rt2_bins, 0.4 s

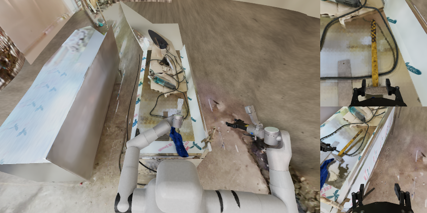R 460 -439 248, 74 32 -60, 37 -93 -4, 70. L 611 -90 105, 68 -15 -71, -19 -98 3, 47. Camera -52 77 1051, 63 -1 -78, -1 -100 1

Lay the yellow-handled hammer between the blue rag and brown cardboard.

0 128 128 128 128 128 128 0 127 127 130 128 127 127 80
